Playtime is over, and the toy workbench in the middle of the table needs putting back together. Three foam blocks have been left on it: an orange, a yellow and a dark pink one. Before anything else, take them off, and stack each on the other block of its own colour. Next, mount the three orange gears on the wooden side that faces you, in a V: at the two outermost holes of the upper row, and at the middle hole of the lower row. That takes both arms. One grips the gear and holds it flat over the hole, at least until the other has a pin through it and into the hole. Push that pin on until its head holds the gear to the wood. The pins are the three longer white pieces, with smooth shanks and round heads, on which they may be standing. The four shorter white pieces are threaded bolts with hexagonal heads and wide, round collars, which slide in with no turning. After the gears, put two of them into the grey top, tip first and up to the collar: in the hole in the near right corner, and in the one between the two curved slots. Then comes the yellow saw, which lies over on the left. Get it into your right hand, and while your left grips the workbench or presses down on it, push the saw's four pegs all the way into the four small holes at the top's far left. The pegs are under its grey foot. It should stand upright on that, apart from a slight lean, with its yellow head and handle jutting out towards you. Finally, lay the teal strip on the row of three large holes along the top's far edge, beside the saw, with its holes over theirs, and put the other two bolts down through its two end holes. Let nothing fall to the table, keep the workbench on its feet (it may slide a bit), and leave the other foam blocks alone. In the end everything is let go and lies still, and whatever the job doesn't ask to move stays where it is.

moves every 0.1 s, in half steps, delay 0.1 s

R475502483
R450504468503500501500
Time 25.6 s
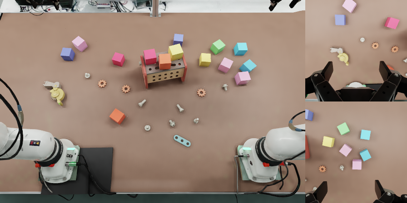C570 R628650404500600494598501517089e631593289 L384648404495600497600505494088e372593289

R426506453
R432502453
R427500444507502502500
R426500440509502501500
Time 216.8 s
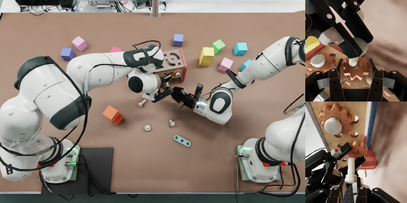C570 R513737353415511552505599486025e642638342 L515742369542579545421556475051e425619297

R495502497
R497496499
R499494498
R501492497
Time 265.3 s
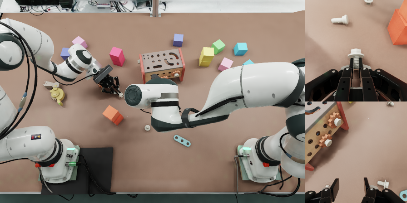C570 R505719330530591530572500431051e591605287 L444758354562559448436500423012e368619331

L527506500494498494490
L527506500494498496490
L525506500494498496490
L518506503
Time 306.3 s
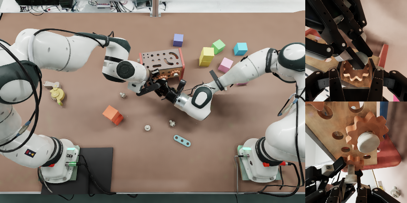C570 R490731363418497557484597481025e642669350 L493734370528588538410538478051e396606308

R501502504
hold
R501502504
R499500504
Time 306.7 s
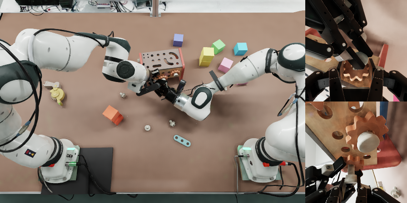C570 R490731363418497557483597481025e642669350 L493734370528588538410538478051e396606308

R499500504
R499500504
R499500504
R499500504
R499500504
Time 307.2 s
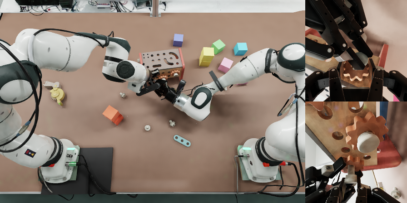C570 R490731364419497558483597481025e642669350 L493734370528588538410538478051e396606308

R499500503
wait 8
R498500501
R498500501500502500490
hold
R498500501
R498502501
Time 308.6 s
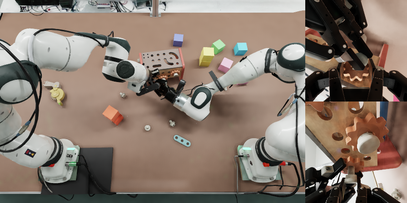C570 R490731364419497559483597481025e641669350 L493734370528588538410538478051e395606308

hold
R501502502
R503502501
R503502501
R503502501
R503502501
R503502501
R505502503501498502490
R505502503501496502490
R505502503501494502490
R505502503501492502490
R506502504501490504490
R508502504501488504490
R507502502501488504490
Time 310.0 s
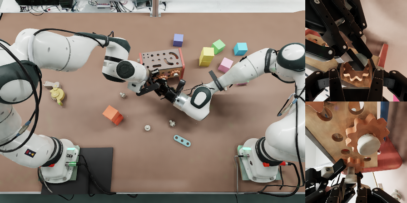C570 R489731365419497558484597482025e641669350 L493734370528588538410538477051e395606308

R509500501499486504490
R508500499499488504490
R508500499497488505490
R508500499497488505490
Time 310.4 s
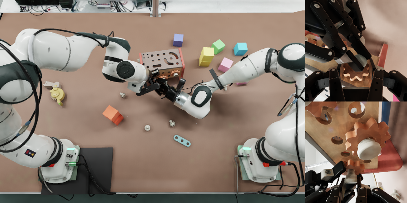C570 R490731366417496556484597483025e642669350 L493734370528588538410538477051e396606308

R508500499497488505490
R507500502499490504490
R507500502499490503490
R507500502499490503490
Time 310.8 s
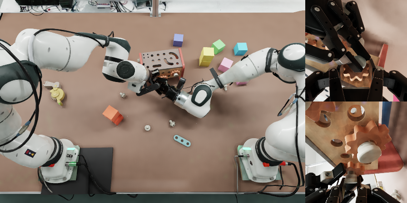C570 R490731367417495555483597483025e642669350 L493734370528588538410538478051e396606308

R506500500497488505490
R506500500497488505490
R506500500497490503490e502476499
R506500500499492503490e501476497
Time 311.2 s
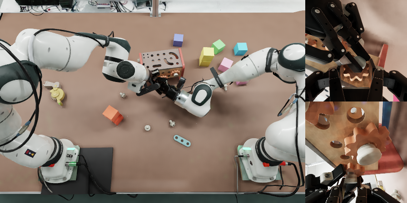C570 R490731367416495554483597483025e643669350 L493734370528588538410538478051e396606308

R506500500499492503490
R506500500499492503490
R506500500498492501490
R506500500498494501490
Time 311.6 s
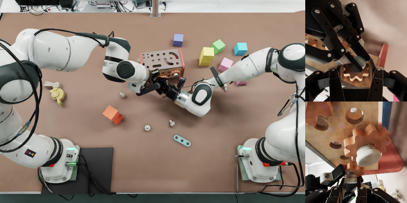C570 R490731367415494553482597482025e643669350 L493734370528588538410538478051e396606308

R506500500
R506500498
R504500499
hold
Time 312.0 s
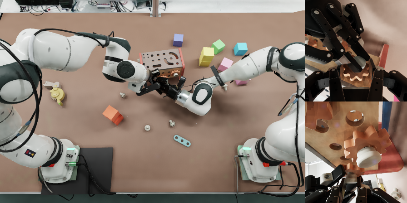C570 R490731367415494552482597482025e643668350 L494734370528588538410538478051e396606309

hold
hold
hold
hold
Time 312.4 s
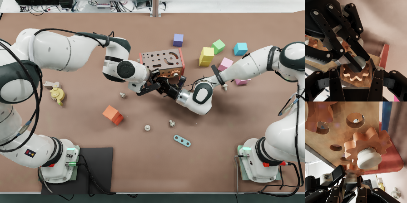C570 R490731367414494551482597481025e643666350 L494734370528588538410538478051e396606309

hold
hold
hold
hold
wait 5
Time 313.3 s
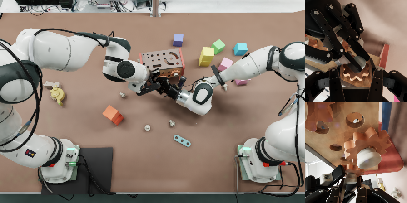C570 R490731367414494551482597481025e643666350 L494734370528588538410538478051e396606309

hold
L496500499
L496500499
L496500499501498502517
L496500499501498502517
L496500499501498502517
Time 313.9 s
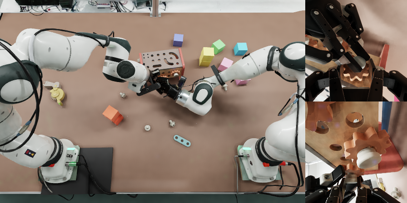C570 R491731367414494551482597481025e643666350 L494734370528588537410538478056e396606309

L496500499501498502512
L492500507
L489500512
L489498512
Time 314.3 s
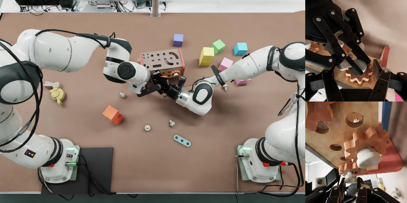C570 R491731367414494551482597481025e643666350 L495734369529588537410538479068e396606308

L489498512
L490498509
L494498506
L497498503
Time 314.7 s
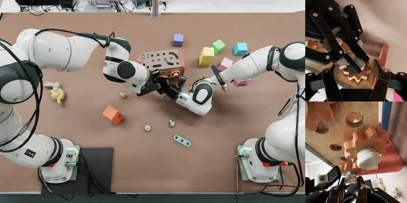C570 R491731367414494551482597481025e643666350 L494735370528589537410538477068e396606309

hold
hold
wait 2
R500500500499500498517 L499492498
R500500500499500498517 L496486495
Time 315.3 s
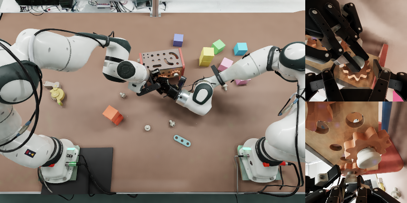C570 R491731367414494551482597481025e643666350 L493734370527588538410538477068e396605308

R500500500499500498517 L494480494
R500500500499500498509 L491478490
L482462485
R501498502 L477450480
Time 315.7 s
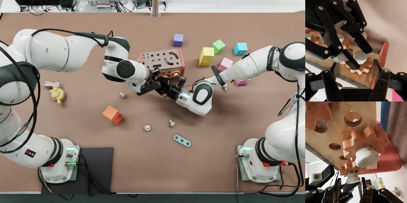C570 R491732366414494551482597481042e643666350 L493731370528588538411539475068e394604306

R501496496 L470440478
R501494491 L468440479
R502494487 L469450483501506504500
R503492482 L477468487501506504500
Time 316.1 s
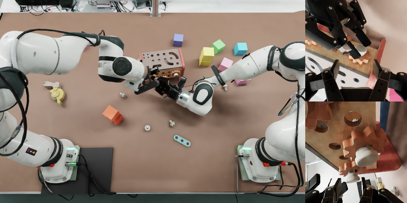C570 R491732366414495551483597480042e642666350 L491723368528588538411539475068e391600301

R504492480 L484486490
R504490480 L492498494
R505488482 L499502496
R506488485
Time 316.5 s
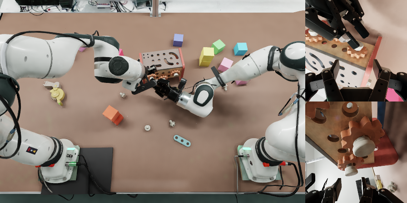C570 R491732362413496549484597480042e642665350 L488720367527588539411538476068e389598296

R509492495
R509496501
R513500506
R514504510503504503500
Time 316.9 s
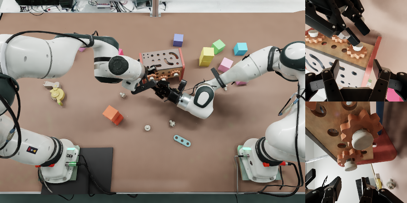C570 R491732360413496549484597479042e643665350 L488720367527588538410537477068e389598296

R513502508503504503500
R511498507503504503500
R508494506504504505460
R506490506504504505460
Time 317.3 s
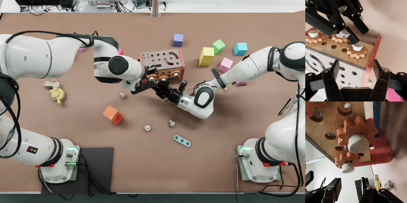C570 R492734361413497550485597479040e643666350 L489720367527589538410537478068e389598296

R506490504504502505460
R506492504504502505476
R505492503503502503492
R504494501
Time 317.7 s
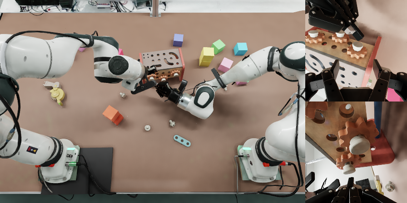C570 R492733361414496551484597480000e643666350 L489720367527589538410537478068e389598296

R504496499
R504498499
hold
hold
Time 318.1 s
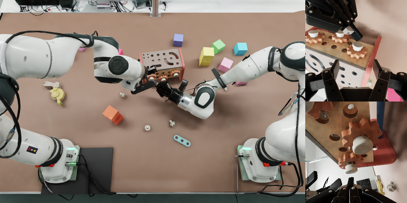C570 R493732361414495551483597481000e643666350 L489720367527589538410537478068e389598296

hold
hold
R496502499
hold
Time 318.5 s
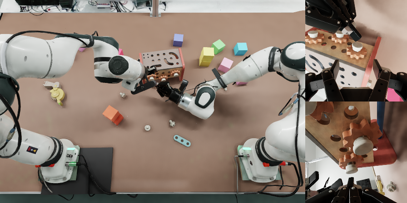C570 R493732361414495551483597481000e644666350 L488721367527589538410537477068e389598297

hold
hold
R497498505
R497498505
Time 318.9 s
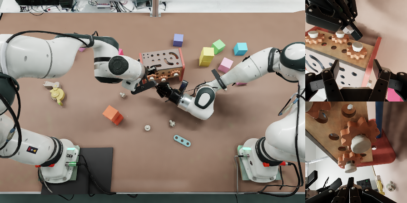C570 R493733361414495551483597481000e644667350 L489721366527589538410537478068e389598297

R497498505
R497498503
R496498501
hold
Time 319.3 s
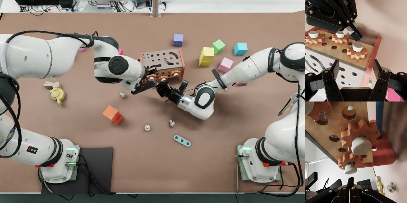C570 R493732361414495551483597481000e644667350 L489720366527589538410537478068e389598297

hold
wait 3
R498502501
R495502504
R494500506
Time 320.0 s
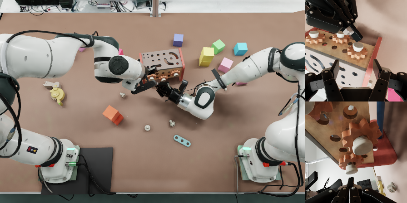C570 R493732361414494551483597481000e644667350 L489720367527589538410537478068e389598297

R494500506
R492500507
R492502507
R493502504
